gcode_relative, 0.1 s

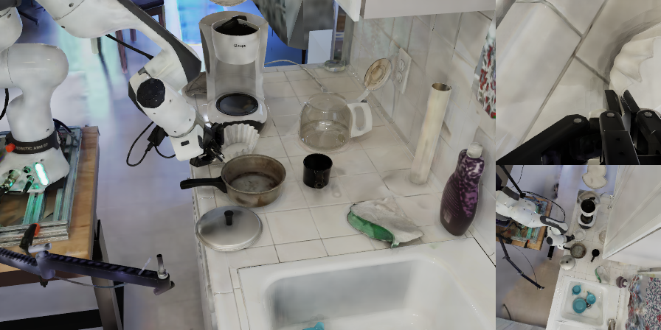R 487 -145 39, 45 37 -81, 63 51 59, 3. Camera 351 -1324 870, 14 80 -59, 98 -18 0

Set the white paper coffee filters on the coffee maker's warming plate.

G91 G1 X0.2 Y-0.3 Z9.6 A0.0 B0.0 C0.0 S0.0
